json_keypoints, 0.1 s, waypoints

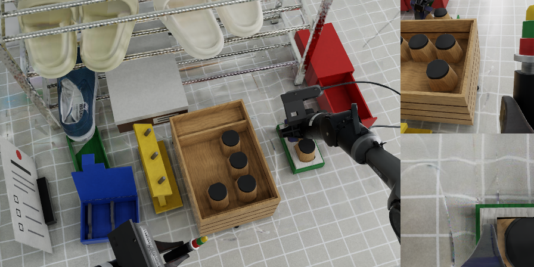R 439 -256 62, 49 4 -87, 5 -100 -2, 54. L 174 84 231, 25 -82 -52, -97 -20 -15, 16. Camera 19 79 997, 43 -10 -90, -22 -98 0
{"right": {"points": [380.2, -260.6, 166.2, 436.9, -219.4, 62.1, 440.5, -292.8, 61.0]}, "left": {"points": [143.6, 182.1, 292.7, 156.2, 80.1, 228.2, 190.9, 87.3, 233.5]}}

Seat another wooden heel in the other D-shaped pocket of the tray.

{"right": {"points": [379.6, -260.6, 225.9, 437.1, -219.3, 122.2, 440.4, -292.9, 120.9]}, "left": {"points": [143.7, 181.8, 292.9, 164.2, 81.9, 228.9, 183.6, 86.0, 231.8]}}
